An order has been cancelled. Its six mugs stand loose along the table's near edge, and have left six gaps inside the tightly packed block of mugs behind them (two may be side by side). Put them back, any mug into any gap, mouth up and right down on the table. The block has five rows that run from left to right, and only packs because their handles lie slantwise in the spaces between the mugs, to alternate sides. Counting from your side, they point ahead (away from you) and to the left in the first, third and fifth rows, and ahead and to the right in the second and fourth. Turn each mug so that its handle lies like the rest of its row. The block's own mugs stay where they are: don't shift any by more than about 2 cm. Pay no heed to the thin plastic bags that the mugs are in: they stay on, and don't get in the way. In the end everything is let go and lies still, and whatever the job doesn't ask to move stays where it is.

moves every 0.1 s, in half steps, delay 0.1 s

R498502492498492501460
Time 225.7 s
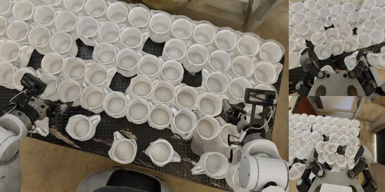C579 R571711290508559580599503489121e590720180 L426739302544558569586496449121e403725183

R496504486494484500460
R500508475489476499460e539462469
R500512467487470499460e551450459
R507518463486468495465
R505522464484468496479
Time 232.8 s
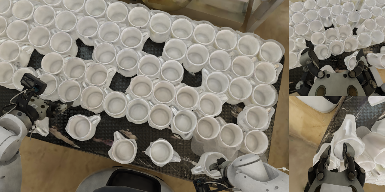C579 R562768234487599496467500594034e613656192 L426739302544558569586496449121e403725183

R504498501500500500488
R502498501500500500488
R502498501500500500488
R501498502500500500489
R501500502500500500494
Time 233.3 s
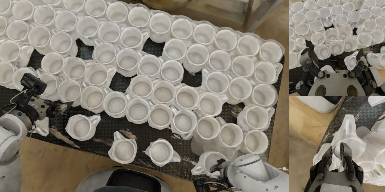C579 R562768234487599496467500594020e612654193 L426739302544558569586496449121e403725183

R500480500499500498494
R502462499499500498494
R499428504502500501504
R500406506e496450453
R492396531505506503500e483426482
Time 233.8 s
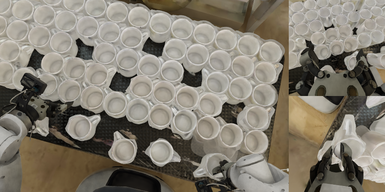C579 R562759232487599494468502595019e612651189 L426739302544558569586496449121e403725183

R493394552504510499500
R491420567504516499500
R488446573504518499500
R488460571502518499500e455436557
R493476543500510500500e463450541
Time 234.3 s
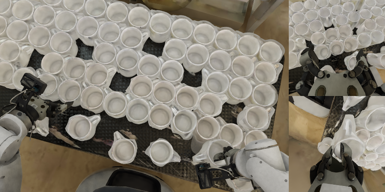C579 R558740245483598496481500598019e606636192 L426739302544558569586496449121e403725183

R494488547499512498500
R487494561501522502500
R483494577501524502500
R489498546500514500500
R488500547500514500500
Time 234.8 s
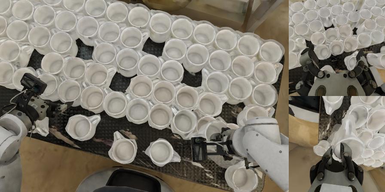C579 R555737259480598499497500600019e598628204 L426739302544558569586496449121e403725183

R480500559499522504500
R480498574503524503500
R482500571503524503500
R480500572501526504500
R484498564501524504500
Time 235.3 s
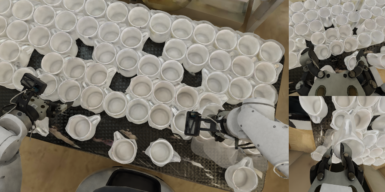C579 R550737273477597503518501598019e591628214 L426739302544558569586496449121e403725183

R482498565501524504500
R479500570501528504500
R482498558503524503500
R484498558503524503500e488518526
R482498565503532503500
